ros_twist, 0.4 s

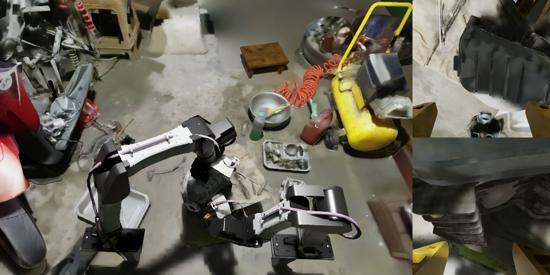R 113 -30 41, 62 42 -66, 57 -82 1, 55. L 218 -2 198, 9 -14 -99, -89 43 -15, 78. Camera -194 12 985, 56 0 -83, 3 -100 2

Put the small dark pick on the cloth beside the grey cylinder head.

right_twist: {linear: {x: 0.035, y: -0.093, z: 0.023}, angular: {x: -0.10, y: 0.33, z: -0.18}}
right_gripper: {position: 0.056}
left_twist: {linear: {x: 0.006, y: 0.004, z: 0.127}, angular: {x: -0.30, y: -0.19, z: -0.01}}
left_gripper: {position: 0.078}
